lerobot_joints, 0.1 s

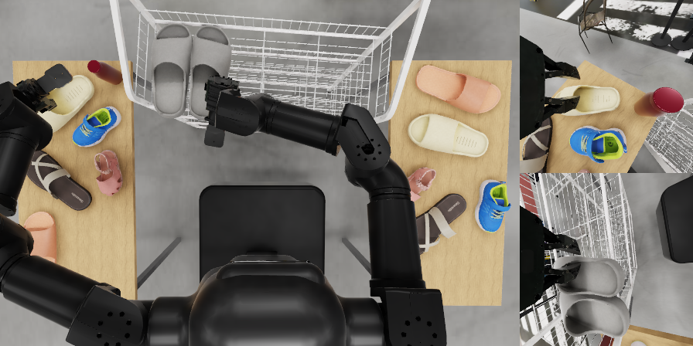R joints -69 -1 100 -70 37 1 65, 496 120 52, 35 6 -93, 16 98 12, 23. L joints -67 68 -98 -70 17 35 -37, 464 646 34, 22 29 -93, -79 -51 -34, 39. Camera 301 7 1109, -6 1 -100, 1 -100 -1
{"right_j1.pos": -69.0, "right_j2.pos": -1.0, "right_j3.pos": 99.7, "right_j4.pos": -69.8, "right_j5.pos": 37.3, "right_j6.pos": 0.9, "right_j7.pos": 65.5, "right_grip.pos": 25, "left_j1.pos": -66.8, "left_j2.pos": 68.5, "left_j3.pos": -97.6, "left_j4.pos": -70.3, "left_j5.pos": 16.6, "left_j6.pos": 35.0, "left_j7.pos": -36.8, "left_grip.pos": 42}

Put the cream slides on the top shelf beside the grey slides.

{"right_j1.pos": -69.5, "right_j2.pos": -2.1, "right_j3.pos": 99.0, "right_j4.pos": -72.6, "right_j5.pos": 37.3, "right_j6.pos": 1.6, "right_j7.pos": 67.2, "right_grip.pos": 26, "left_j1.pos": -66.8, "left_j2.pos": 68.5, "left_j3.pos": -97.6, "left_j4.pos": -70.3, "left_j5.pos": 16.6, "left_j6.pos": 35.0, "left_j7.pos": -36.8, "left_grip.pos": 42}
